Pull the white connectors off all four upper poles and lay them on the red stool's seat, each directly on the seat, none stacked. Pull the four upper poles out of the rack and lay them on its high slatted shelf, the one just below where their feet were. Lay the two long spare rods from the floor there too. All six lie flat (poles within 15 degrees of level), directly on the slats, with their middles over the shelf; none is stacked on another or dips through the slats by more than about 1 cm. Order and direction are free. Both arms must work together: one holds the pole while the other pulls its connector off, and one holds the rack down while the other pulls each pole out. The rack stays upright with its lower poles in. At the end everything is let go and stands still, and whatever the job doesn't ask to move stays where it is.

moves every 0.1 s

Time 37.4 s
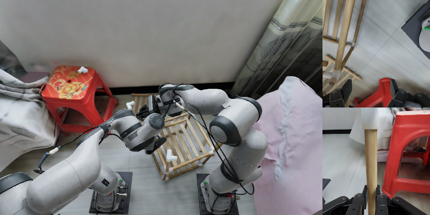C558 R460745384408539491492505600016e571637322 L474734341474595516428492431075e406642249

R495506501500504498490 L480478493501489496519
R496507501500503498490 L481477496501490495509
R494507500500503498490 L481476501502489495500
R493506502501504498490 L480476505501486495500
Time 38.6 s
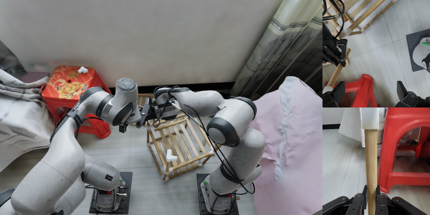C558 R456750385410544499502505600016e568638322 L457710355486599504474500404089e412643245

L494486528498486498500
L494486528498487498500
L494489526497488498500
L495490524497488498500
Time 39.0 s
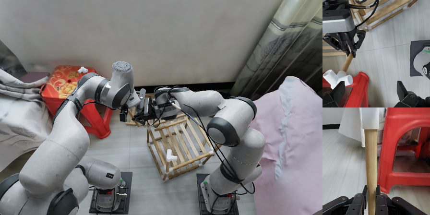C558 R456750385410544499502505600016e568638322 L455705366490599498493497400089e419636256

L495493522498489498500
L495494521498490498500
L495497518498491498500
L495497517497491498500
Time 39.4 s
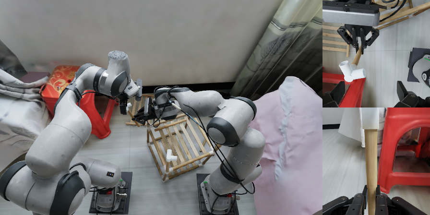C558 R456750385410544500502505600016e568638322 L453703375494600493508494400089e422632265

L496498515498491499500
L497498515498492499500
L497500513498493499500
L497501511498494499500
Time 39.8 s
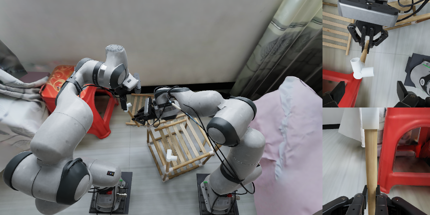C558 R456750385410544500502505600016e568638322 L452703380496599490519490402089e424630271

L498500507499496499500
L499499505499497499500
L498500506499496499500
L498501507499496500500
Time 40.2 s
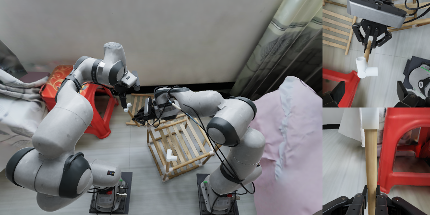C558 R456750385410544500502505600016e568638322 L451703383498599488524489404089e425629274

L499501508499496500500
L499500507499495499500
L498501506499497499500
L499501503
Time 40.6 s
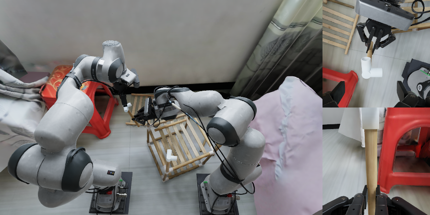C558 R456750385410544500502505600016e568638322 L451703385500599486529487405089e425629277

hold
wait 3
L499506499
L499512498
L499522498500499500500
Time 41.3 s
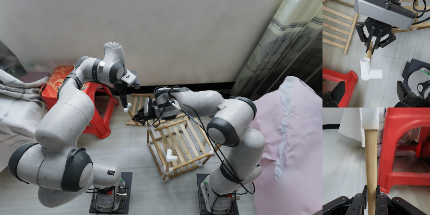C558 R456750385410544500502505600016e568638322 L450706385500599486529487405089e425629278

L500526498
L500524498
L501520498
L501515498500499499460
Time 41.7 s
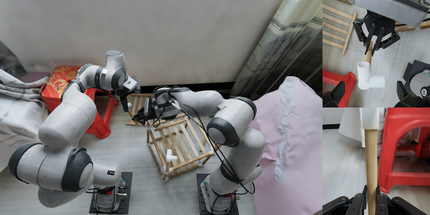C558 R456750385410544500502505600016e568638322 L450716384500599486530486405087e425629277

L501514498500499499460
L500508499501500499460
L500503500501500500460
L500499500500500500460
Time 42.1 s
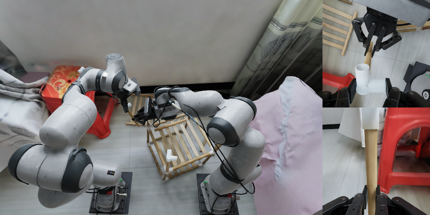C558 R456750385410544500502505600016e568638322 L450718383500599486530487405050e425629277

L500499500500500500460
L500500500500500500460
L500500500500500500460
L500497500500500500460
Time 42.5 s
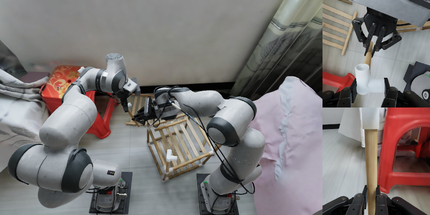C558 R456750385410544500502505600016e568638322 L450718383500599486530487405047e425629277

L499494500
L497487500
R501502499 L496481500
R502504499 L495477500
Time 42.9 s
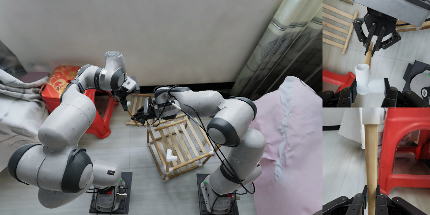C558 R456750385410544500502505600016e568638322 L449714384500599486530487406047e425629277

R503506499 L495476500
L496486500
R500497501 L497493501
L498497501
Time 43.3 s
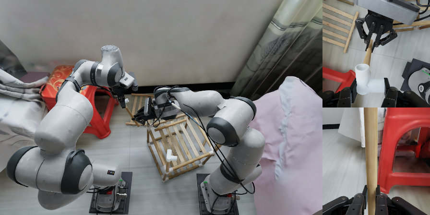C558 R456750385410544500502505600016e568638322 L448708384500599486530487406047e425629276

hold
hold
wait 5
R506498501502499498490 L494500502500499500490
R513496502504498496490 L487499504499497501490
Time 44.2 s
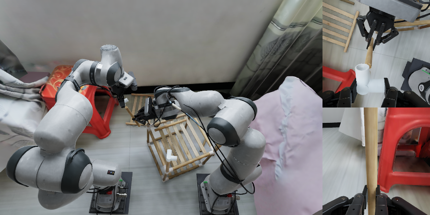C558 R458750385411546499501503600016e569638321 L446708384500599486531487406047e425629276

R523491503507496493490 L477499507499495501490
R529489503509493492490 L472498509499495502490
R532489503510492490490 L468498510499494502490
R533490503510493490490 L468498509499494502490
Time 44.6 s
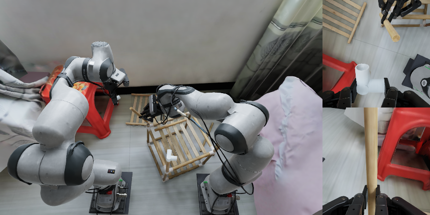C558 R470745387418557498490489599016e574633313 L434707389499599485539487409047e425628280

R533491502509493489490 L468498510499494502490
R533490501509492488490 L468498509499495502490
R534492500508492487490 L468497509499495502490
R534494498508493487490 L468498509499494502490
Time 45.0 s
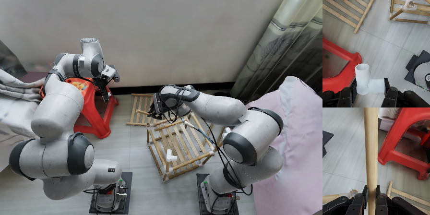C558 R484742387430572498476480595016e578630303 L419706393497599484548487413047e424628285

R535498497507493485490 L469498509499494503490
R535500497506494483490 L469498510499494503490
R533504496505495482490 L469497510499494502490
R533506494504496482490 L468497509499494502490
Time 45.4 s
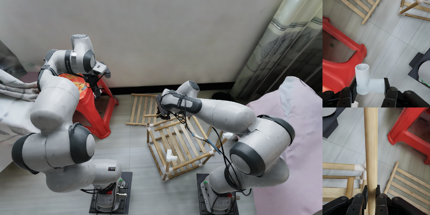C558 R499742385451587499462480590016e582628294 L406706398495598482556488418047e424628291

R532510493503498481490 L468498509499494502490
R531511493503500480490 L469498510500494502490
R529514491503501480490 L468498510500494502490
R527515490503502481490 L468498509499494502490
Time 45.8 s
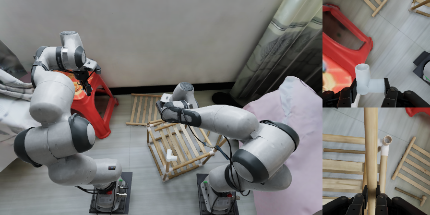C558 R512748380478597501458489590016e582628290 L391705402493598482564490424047e422628298

R524515491503502483490 L469498510499494502490
R522514492503503484490 L469498510499494503490
R518514492503503485490 L468497509500495503490
R515514492503502487490 L469498509500494502490
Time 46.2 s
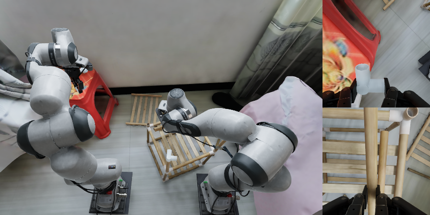C558 R522754376502600505459496591016e580628288 L378705406491598480571492430047e420629306

R510515494502502490490 L468498510500494502490
R509515496502502491490 L468498510499494502490
R505514498501502493490 L469498509499494502490
R503514498501501495490 L469498509500494502490
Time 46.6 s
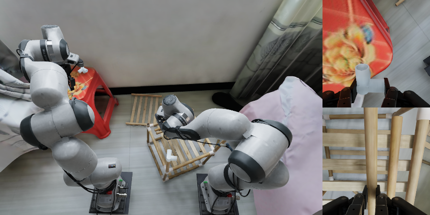C558 R526761373514599506462500592016e579628291 L364704411490597479577494437047e417632315

R501513499501500497490 L471499509500495502490
R500513500 L474499508500495502490
R499512500501500499490 L477501507500495502490
R499511500 L479502506500496502490
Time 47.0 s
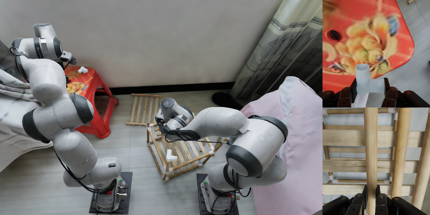C558 R528766373518598507462500593016e578629295 L352705414488597479582497442047e414634322

R497510500 L482504506500496502490
R497509501500500500490 L483505506500496502490
R498505501500500500514 L487508505500497501490
R497503501500500500514 L489510504500497501490
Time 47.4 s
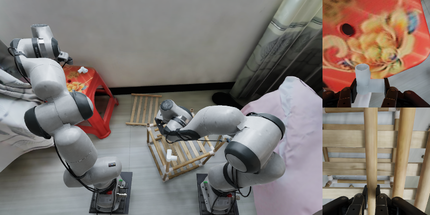C558 R528768373519598507463500593020e577629298 L346708416487597477585499447047e412637326

R497503500500500501514 L493511503
R497502500500500501506 L496510503
R498501499 L499506502
R498501499 L499505501
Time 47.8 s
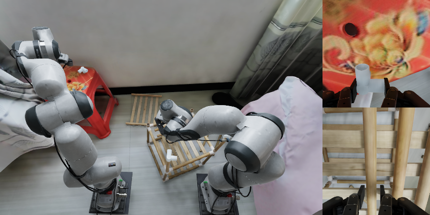C558 R527768373519598507463500593030e577629298 L344711417487596477585499447047e411638328

R498501499 L499506501
L499508501501499500490
L500508501
L500507501
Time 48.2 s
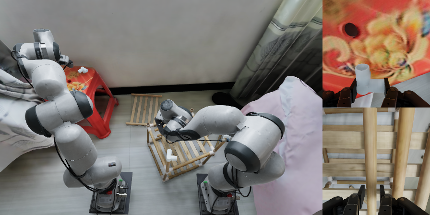C558 R527768373518598507463500593030e577629298 L343714417487596477585500448047e411638328

L500505500
L500503501500499500518
L501501501500499500518
L501500501500500500518
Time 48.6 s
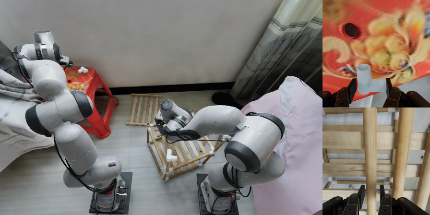C558 R527769373518598507463500593030e577629298 L343715417486596477586500448059e411638329

L501499500500500500511
hold
hold
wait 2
R499492499 L501491499
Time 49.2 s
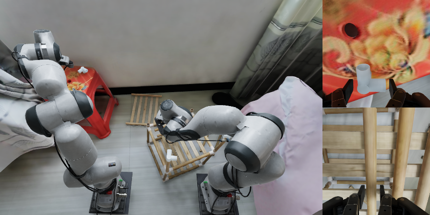C558 R527768373518598507463500593030e578629297 L343715417486596477586500448065e411638328

R499484498499499501500 L502482499
R500469494496497503500 L508472496501498500500
R499462488492496505500 L514470493500497500500
R497467481489494508500 L523483488500496500500
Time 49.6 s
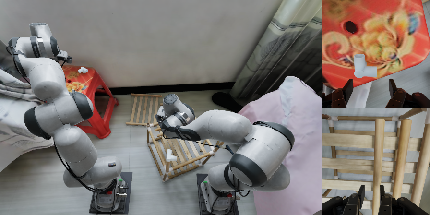C558 R526757369512599500458505591030e580628288 L348704415487597477587500452065e412636324

R496475478487492510500 L528496486500495500500
R497482476486492511500 L530509485501495500500
R497483476486492511500 L528510485501495500500
R495483475487492512530 L528511485500495500500
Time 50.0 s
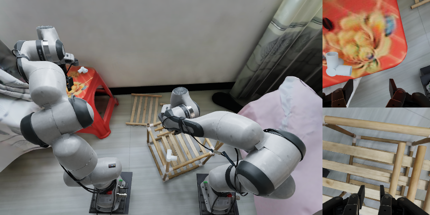C558 R525750359497598481446514583031e584628282 L360706408490597477591499459065e416632315

R495483475487492512530 L528511486500495500500
R497483475488492512528 L529511487501495501480
R497484475488492512519 L528511485501496501480
R496484475488492512510 L528512485500496500484
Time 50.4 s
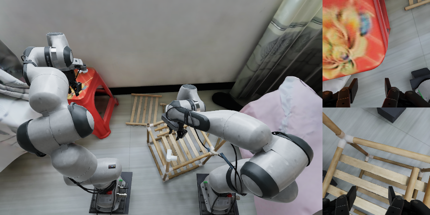C558 R523745349483591463434517573060e587628280 L372710401491597476594500465048e419629306

R497484475487492512500 L528512486500495500495
R496484475488493512500 L529512488500495500500
R496484476488493512500 L530511486500495500500
R496484476488492512500 L529511486500495500500
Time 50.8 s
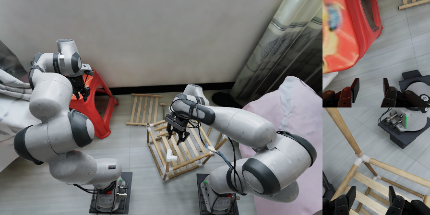C558 R521739338472579446424516563060e589628281 L384715395493596474596500473046e421628299

R497485476488492512500 L528512487500496500500
R497485479489493511500 L529512487500496500500
R497486481490494510500 L530512487500495500500
R497487483491494510500 L529511487500495500500
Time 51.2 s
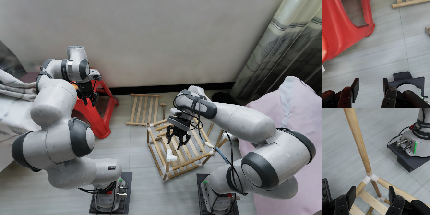C558 R520734329466564431416512553060e589628284 L397719389495596472598500479046e423628293

R498489484492494509500 L529512487499495500500
R498490485492495508500 L530512487499495500500
R497491486493495507500 L530512487499495499500
R498492488494496507500 L530511487499495499500
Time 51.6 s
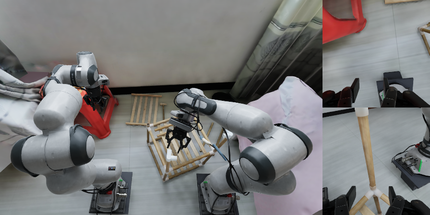C558 R519731323464553423411507546060e589628288 L409724382497595470599499487046e424628288

R498492489494496506500 L529511487499495500500
R498492489495497505500 L530512488499495500500
R498494490495497505500 L530512488499495500500
R498494491496497505500 L529511488498495499500
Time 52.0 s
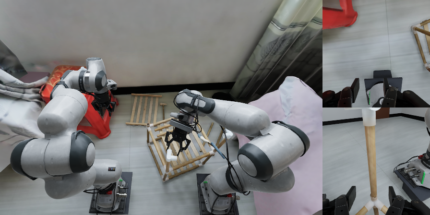C558 R519730318464544418409503542060e588628290 L422729376499594467600499494046e425628285

R499495492496497505500 L530511488498495499500
R499496496498498503500 L530511487498495499500
R500496498 L530511487499495500500
R500497500 L530511488499495500500
